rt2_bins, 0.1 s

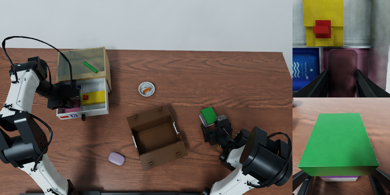R 325 -319 18, 84 32 -44, 35 -94 0, 78. L 372 303 132, 3 -32 -95, -99 -15 1, 38. Camera 18 -35 879, 46 1 -89, 2 -100 -1

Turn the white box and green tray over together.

0 128 128 128 128 128 128 148 128 128 128 128 128 128 255
